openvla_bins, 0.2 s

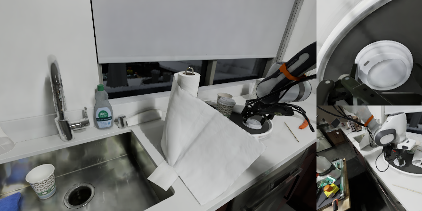R 519 96 843, -1 78 62, -99 -10 11, 85. Camera 438, 4 -91 -40

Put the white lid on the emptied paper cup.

128 128 128 128 128 128 129
